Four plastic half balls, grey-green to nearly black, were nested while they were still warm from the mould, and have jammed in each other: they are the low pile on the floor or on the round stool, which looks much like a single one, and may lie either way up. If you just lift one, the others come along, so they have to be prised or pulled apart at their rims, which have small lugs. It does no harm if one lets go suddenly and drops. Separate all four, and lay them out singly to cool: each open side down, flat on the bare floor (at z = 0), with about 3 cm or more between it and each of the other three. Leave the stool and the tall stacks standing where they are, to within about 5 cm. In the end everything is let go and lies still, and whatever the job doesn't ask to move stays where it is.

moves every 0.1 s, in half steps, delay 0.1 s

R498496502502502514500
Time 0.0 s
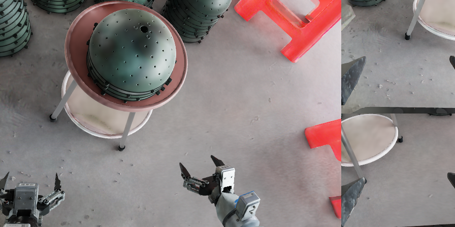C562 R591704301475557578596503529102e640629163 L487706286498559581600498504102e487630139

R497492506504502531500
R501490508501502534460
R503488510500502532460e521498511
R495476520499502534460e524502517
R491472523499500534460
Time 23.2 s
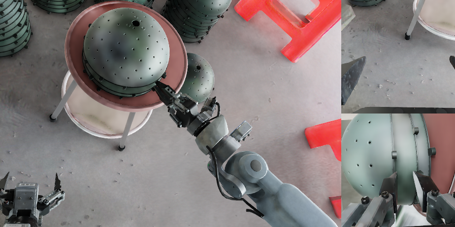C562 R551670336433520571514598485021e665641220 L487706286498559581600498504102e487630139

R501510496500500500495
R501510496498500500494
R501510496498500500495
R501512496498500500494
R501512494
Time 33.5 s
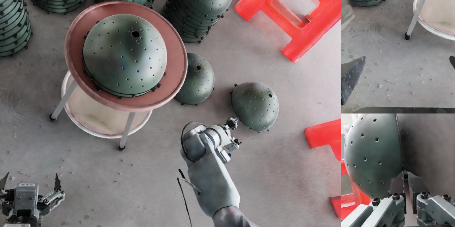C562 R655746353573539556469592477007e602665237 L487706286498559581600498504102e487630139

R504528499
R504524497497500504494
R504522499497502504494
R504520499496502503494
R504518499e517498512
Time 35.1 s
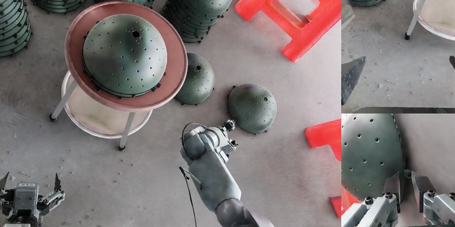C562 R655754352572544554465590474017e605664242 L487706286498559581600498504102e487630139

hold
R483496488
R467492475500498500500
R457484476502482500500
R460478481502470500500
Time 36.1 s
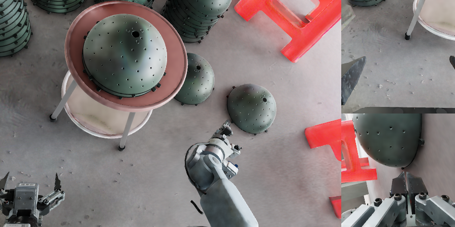C562 R641741348550542576477591465002e620664216 L487706286498559581600498504102e487630139

R423418488502460500500
R419414487504460501500
R415414485504460501500e550468444
R414414482502462500500e539468447
R420414479502466500500
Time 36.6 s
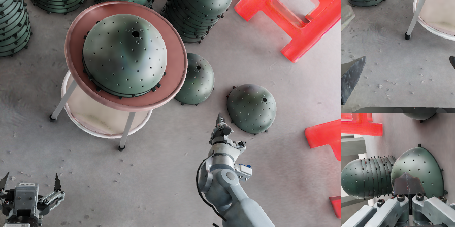C562 R622721345521540589491592461000e638656202 L487706286498559581600498504102e487630139

R420410483504464501500
R414414480504462503500
R414416478502462500500e543466478
R414416476502462500500e539468483
R418418477504462503500
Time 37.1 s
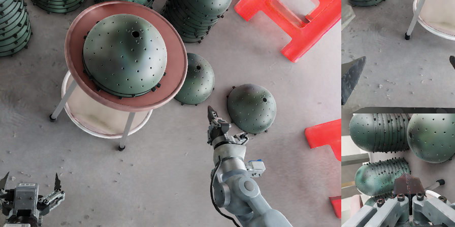C562 R601700341491538592504592462000e651647197 L487706286498559581600498504102e487630139

R420420479504462501500
R422430479502462500500
R422432479502462502500
R428442480502462500500
R431446485502462500500
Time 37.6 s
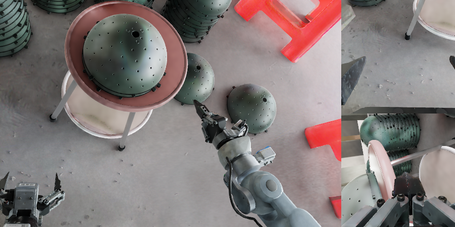C562 R581683335460537584515593466000e663639201 L487706286498559581600498504102e487630139

R439454492504462501500e523488537
R446464497504464501500e517494539
R469480502502480500500
R475490507502482500500
R467496502500476502500
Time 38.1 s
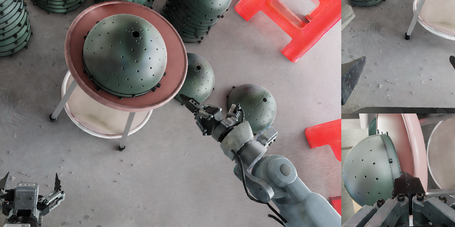C562 R568675333438535570523594474000e669636210 L487706286498559581600498504102e487630139

R473496506502476500500
R487496506502488500500
R489500509500490500500
R485504506500488500500
R488506511500488500500
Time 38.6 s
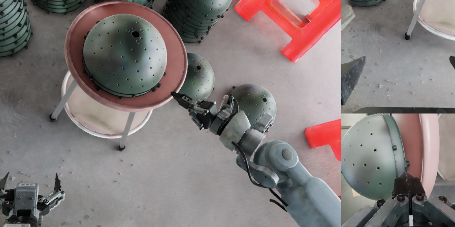C562 R562674334427534560526594478000e670636217 L487706286498559581600498504102e487630139

R487506506500488500500
R489504509502488500500
R487502508502488500500
R491504507500492500500
R497500504
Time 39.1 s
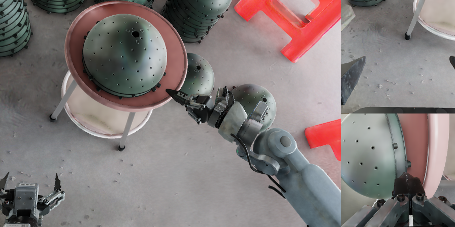C562 R559675337421534552529594482000e669637223 L487706286498559581600498504102e487630139

hold
hold
hold
R493504509501498504500
R487506520503498506500
R485508520
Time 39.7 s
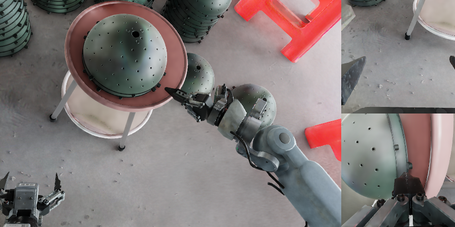C562 R558676338420533551528595482000e669638225 L487706286498559581600498504102e487630139

R482506516
R478504511e495504524
R481504509e499500524
R489502507
R493500505502500502514
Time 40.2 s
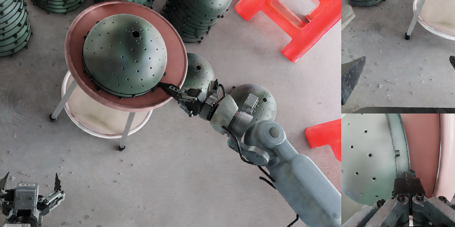C562 R554677341420531551526595483000e666641229 L487706286498559581600498504102e487630139

R496500503500500502507
R496496501500500500514
R496490501500500500509e507492511
R494488501500500500519e509490511
R494486501500498500516
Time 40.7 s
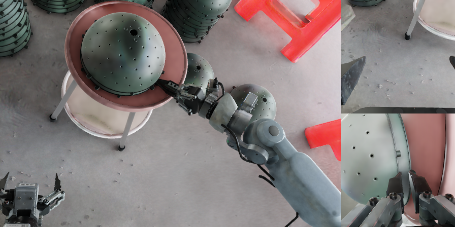C562 R554676342420531551526595483011e666640231 L487706286498559581600498504102e487630139

R494486501500500500516
R496490499502500500516
R496494499502500502515
R498496500500500502507
hold
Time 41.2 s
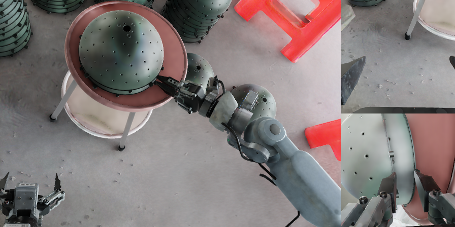C562 R553675342420531551526595483025e667640232 L487706286498559581600498504102e487630139

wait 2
R500502500
R502504500
R500504498500500500495
R500504498500500500495
R500504498500500500494
R500504498
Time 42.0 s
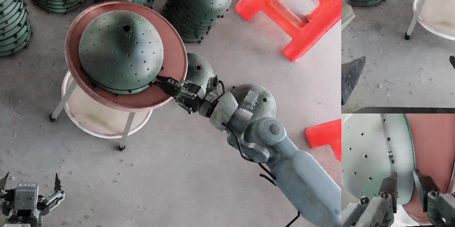C562 R553675342420531551526595483022e667640232 L487706286498559581600498504102e487630139

R502506498500500500495
R502506498
R500506498500500500495
R500506498e507492507
R500506498e507492507
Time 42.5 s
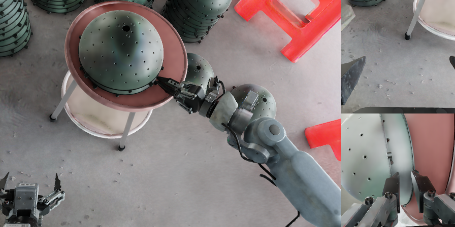C562 R553675342420531551526595484016e667639232 L487706286498559581600498504102e487630139

R502506500
R502504502500500500495
R502504500
R502504500
hold
